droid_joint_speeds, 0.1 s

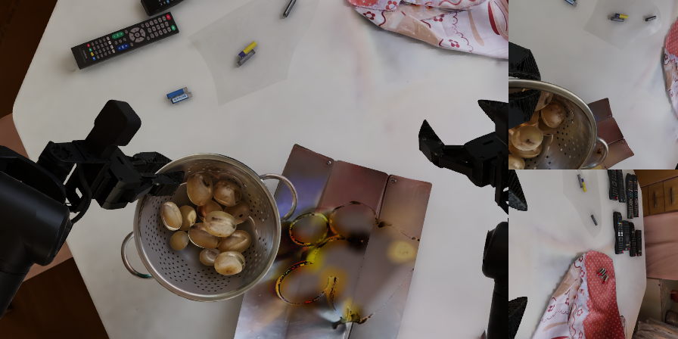R joints 7 -8 -19 -115 11 47 41, 486 -345 210, 78 20 -59, 25 -97 0, 95. L joints -23 41 -31 -112 23 66 -42, 424 109 202, 16 -60 -79, -83 -52 23, 11. Camera 190 6 1210, 22 -2 -98, -10 -99 0

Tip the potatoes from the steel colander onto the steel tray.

[0.00, 0.00, 0.00, 0.00, 0.00, 0.00, 0.00, 0.00, -0.19, -0.09, -0.31, -0.14, -0.14, -0.02, -0.03, 1.00]
